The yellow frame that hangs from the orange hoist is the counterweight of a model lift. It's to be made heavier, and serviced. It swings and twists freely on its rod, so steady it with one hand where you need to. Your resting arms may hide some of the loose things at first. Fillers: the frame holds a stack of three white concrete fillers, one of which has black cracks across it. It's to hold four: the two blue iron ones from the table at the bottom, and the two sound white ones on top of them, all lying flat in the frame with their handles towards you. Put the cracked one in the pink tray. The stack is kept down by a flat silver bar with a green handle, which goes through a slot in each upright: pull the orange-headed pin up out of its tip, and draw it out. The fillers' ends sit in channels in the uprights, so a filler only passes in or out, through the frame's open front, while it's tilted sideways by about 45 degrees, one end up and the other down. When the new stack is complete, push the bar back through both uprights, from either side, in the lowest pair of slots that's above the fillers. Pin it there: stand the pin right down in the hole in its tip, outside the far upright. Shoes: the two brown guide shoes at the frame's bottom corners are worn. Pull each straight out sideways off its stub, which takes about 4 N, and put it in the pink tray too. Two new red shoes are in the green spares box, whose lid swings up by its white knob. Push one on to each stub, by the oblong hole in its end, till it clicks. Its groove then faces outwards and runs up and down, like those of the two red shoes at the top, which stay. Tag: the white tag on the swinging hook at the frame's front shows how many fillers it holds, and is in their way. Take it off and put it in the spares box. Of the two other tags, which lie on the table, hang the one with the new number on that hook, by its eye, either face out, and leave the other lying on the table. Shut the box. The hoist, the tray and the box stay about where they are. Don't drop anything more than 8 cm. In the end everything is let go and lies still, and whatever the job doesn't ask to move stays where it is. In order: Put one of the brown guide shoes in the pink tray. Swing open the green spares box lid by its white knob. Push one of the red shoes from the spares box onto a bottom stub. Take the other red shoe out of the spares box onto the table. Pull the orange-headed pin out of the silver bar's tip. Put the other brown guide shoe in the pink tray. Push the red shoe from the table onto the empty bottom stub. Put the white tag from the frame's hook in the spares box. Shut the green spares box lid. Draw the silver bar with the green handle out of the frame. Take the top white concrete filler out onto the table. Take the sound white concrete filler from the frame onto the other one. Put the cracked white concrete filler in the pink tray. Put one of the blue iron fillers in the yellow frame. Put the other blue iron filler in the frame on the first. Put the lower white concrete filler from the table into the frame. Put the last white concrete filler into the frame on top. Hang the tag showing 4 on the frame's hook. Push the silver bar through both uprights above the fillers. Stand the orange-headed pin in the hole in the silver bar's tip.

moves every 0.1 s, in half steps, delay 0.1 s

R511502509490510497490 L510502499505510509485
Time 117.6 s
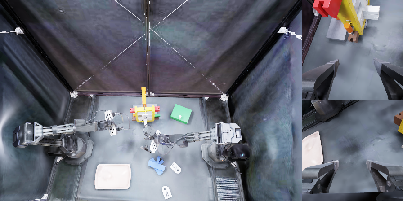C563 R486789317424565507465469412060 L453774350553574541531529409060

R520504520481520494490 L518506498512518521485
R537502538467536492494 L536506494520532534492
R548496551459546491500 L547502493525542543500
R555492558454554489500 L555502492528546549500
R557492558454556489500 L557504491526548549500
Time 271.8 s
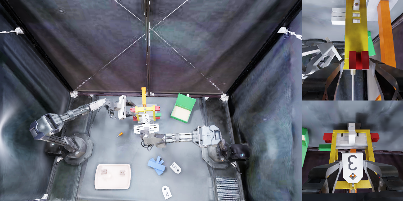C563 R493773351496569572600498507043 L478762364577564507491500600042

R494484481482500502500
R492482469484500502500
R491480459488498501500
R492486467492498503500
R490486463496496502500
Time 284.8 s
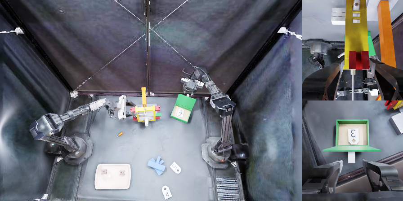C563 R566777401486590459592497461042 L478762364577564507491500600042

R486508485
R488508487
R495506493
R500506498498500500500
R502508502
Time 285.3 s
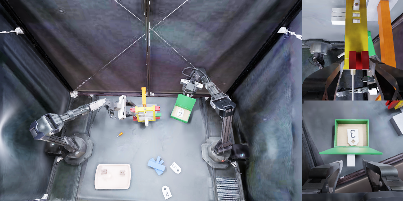C563 R565779400485590460592498462042 L478762364577564507491500600042

R502508502
R500508500
R500508500
R500508500
R500508500
R500508500
R500508500
R500508500
R500508500
R500508500
R500508500
R500508500
R500508500
R500506500
R500504500
R500504500
hold
R500502500500500498495
R500502500500500498495
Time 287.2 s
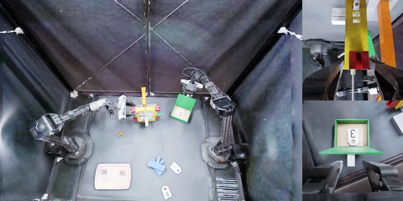C563 R565780400485590459592498462041 L478762364577564507491500600042

R498502500498500500492
R500502500498500500492
R500502500498500500492
R500502500500500498492
R500502500500500498492
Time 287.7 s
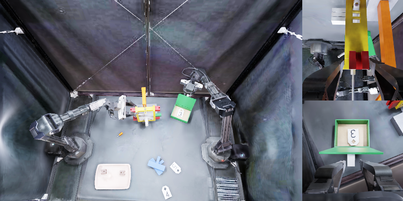C563 R565780400485590459592498462028 L478762364577564507491500600042

R498502500500500500492
R500500500500500500492
R500500500500500500492
R498502500500500500492
R498502498500500500493
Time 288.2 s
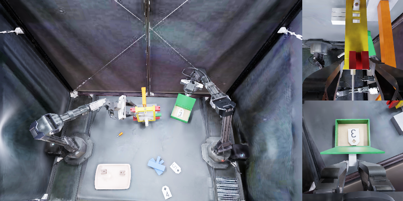C563 R566780400486590459592497462016 L478762364577564507491500600042

R496502498500500500495
R496502498500500500495
R498502498500500500506
hold
hold
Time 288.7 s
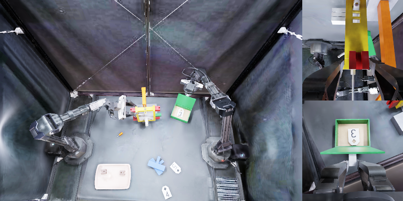C563 R566780400486590459592497462016 L478762364577564507491500600042

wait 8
R497496492500500498500
R497492488500500496500
R496490482507500493500
R494486479515500490500
R489486475521498490500
R489486475523498489500
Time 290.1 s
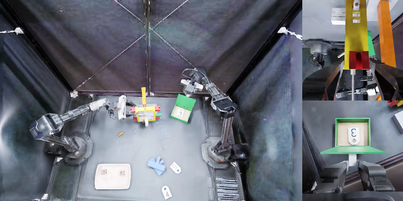C563 R566779399488593465592497461016 L478762364577564507491500600042

R489486475523498489500
R487488475523498489500
R489490475523498489500
R489490473523498489500
R489490475523498489500
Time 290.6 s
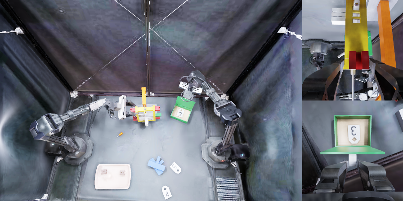C563 R564778395495598482592497460016 L478762364577564507491500600042

R489492475523498489500
R489494475525498489500
R489494475525496489500
R489496477525496489500
R491498477523498489500
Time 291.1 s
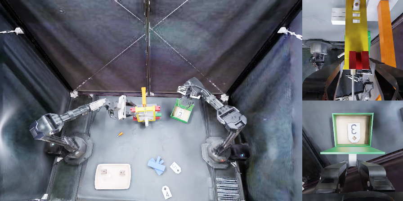C563 R562777390503600500592498460016 L478762364577564507491500600042

R489498477523498489500
R489500477523498489500
R492500479525496489500
R492502479525496489500
R492502481525496489500
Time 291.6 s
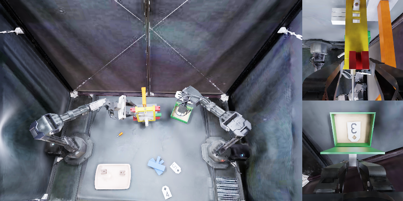C563 R560778386510598518591498460016 L478762364577564507491500600042

R492502481523498489500
R492504483523498489500
R492504483525498489500
R492504483525496489500
R492506483525496489500
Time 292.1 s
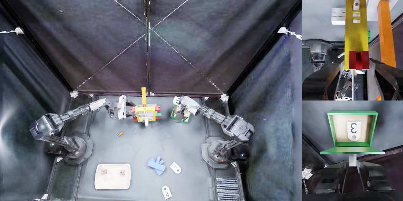C563 R558779381517592536591499459016 L478762364577564507491500600042

R492512485523496487500
R492518483523498487500
R496524482522498485500
R498528480522498483500
R493538475522498483500
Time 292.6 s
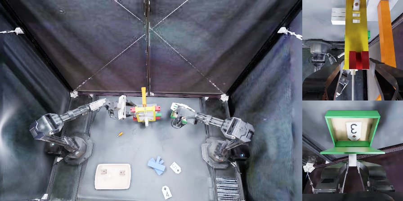C563 R557781377523582552591500460016 L478762364577564507491500600042

R490544469522498483500
R490552469518498484500
R495550474515498486500
R498546482513498488500
R501532490507498491500
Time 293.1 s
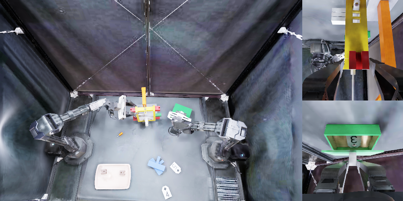C563 R554789370529572563592499460016 L478762364577564507491500600042

R502528496505498493500
R502526496505498493500
R502528496505498493500
R502524498505498493500
R502524498504498496500
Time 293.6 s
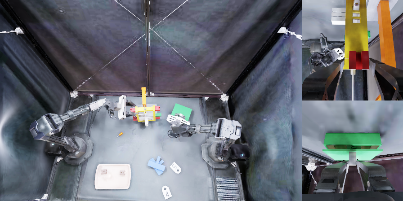C563 R553794368530568567592499460016 L478762364577564507491500600042

R502518500
R498512504
R495504511500502500500
R495502511500502500522
R495502509500500498522
